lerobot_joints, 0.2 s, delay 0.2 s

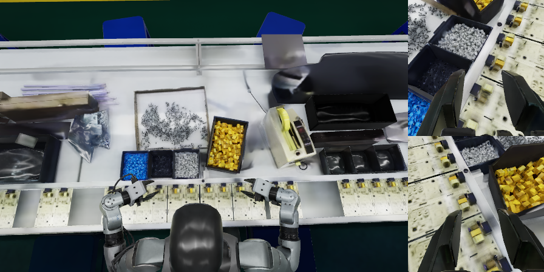R joints -2 -37 -19 -18 9 17 83, 213 -164 160, 31 78 -54, 93 -36 1, 37. L joints 5 40 30 -25 -11 24 -82, 203 184 161, 39 -74 -54, -90 -44 -4, 38. Camera 78 3 1079, 34 -1 -94, 1 -100 1
{"right_j1.pos": -2.5, "right_j2.pos": -37.1, "right_j3.pos": -19.5, "right_j4.pos": -18.4, "right_j5.pos": 9.3, "right_j6.pos": 16.8, "right_j7.pos": 82.6, "right_grip.pos": 45, "left_j1.pos": 4.8, "left_j2.pos": 40.1, "left_j3.pos": 29.8, "left_j4.pos": -24.7, "left_j5.pos": -10.9, "left_j6.pos": 23.9, "left_j7.pos": -82.0, "left_grip.pos": 46}

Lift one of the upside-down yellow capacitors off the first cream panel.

{"right_j1.pos": -9.6, "right_j2.pos": -42.9, "right_j3.pos": -5.0, "right_j4.pos": -10.3, "right_j5.pos": 8.2, "right_j6.pos": 8.3, "right_j7.pos": 82.0, "right_grip.pos": 44, "left_j1.pos": 0.1, "left_j2.pos": 47.7, "left_j3.pos": 15.2, "left_j4.pos": -17.5, "left_j5.pos": -10.7, "left_j6.pos": 15.6, "left_j7.pos": -80.8, "left_grip.pos": 46}
